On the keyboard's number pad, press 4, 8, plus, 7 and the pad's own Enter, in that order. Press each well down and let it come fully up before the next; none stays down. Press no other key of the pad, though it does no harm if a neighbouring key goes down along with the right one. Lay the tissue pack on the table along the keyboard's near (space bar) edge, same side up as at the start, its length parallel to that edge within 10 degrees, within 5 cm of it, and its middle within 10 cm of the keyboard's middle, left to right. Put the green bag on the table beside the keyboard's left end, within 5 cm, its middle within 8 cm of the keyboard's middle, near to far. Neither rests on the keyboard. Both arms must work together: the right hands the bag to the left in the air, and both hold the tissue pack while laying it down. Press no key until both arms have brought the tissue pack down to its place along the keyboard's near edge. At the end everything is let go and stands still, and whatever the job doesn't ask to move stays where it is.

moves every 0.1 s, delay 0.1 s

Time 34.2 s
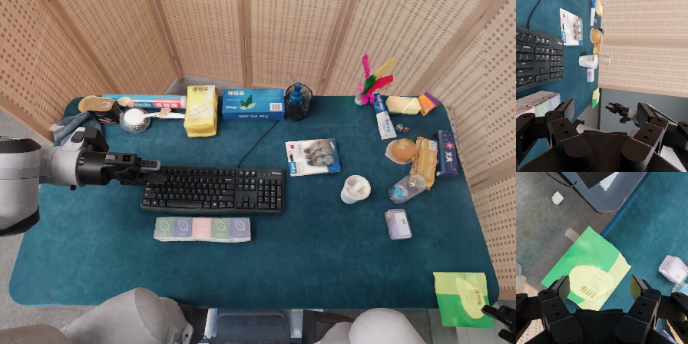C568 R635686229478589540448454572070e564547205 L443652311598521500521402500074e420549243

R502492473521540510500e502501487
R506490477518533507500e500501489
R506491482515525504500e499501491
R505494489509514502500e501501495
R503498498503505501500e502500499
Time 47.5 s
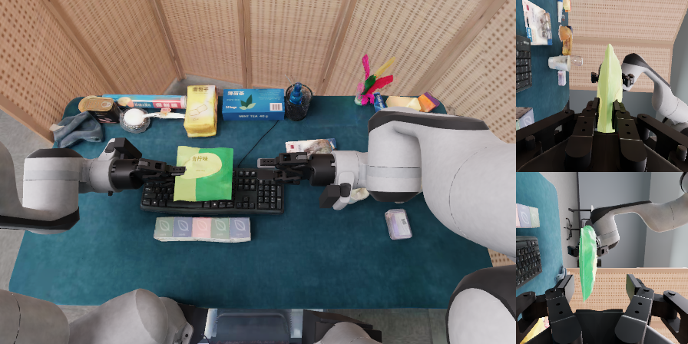C568 R500647311400500502500400500060e560552238 L455657314600494500494400500014e411558261

L456516518503500506490e481513513
L434525522503501509490e472520518
L419533520503501510490e465527521
L408539515502502512490e461531520
L402541507501502514490e461533515
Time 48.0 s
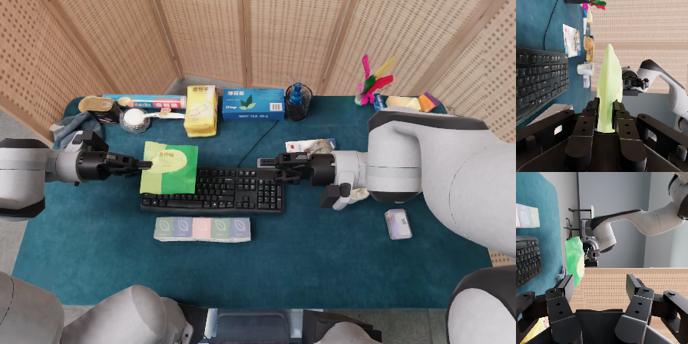C568 R499647311400500502500400500060e560552238 L425668322600509500509400496014e400566266

L402541498499502515490e462534511
L409539490498502514490e466533507
L422535486497502512490e471531505
L441526487498502509490e478525503
L467515492499502505490e487515502
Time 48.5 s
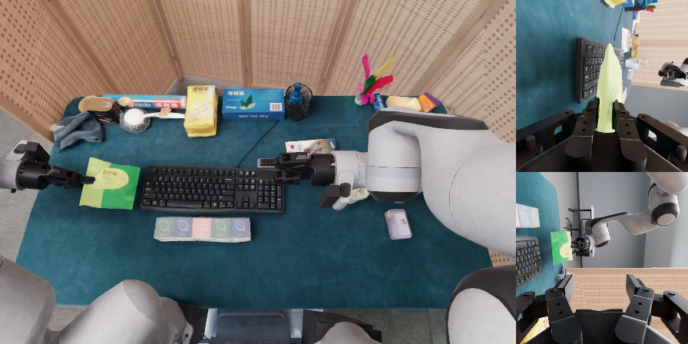C568 R499647311400500502500400500060e560552238 L379688318594533498533406498014e383581270

L489505498e496506501
hold
L502500502
hold
hold
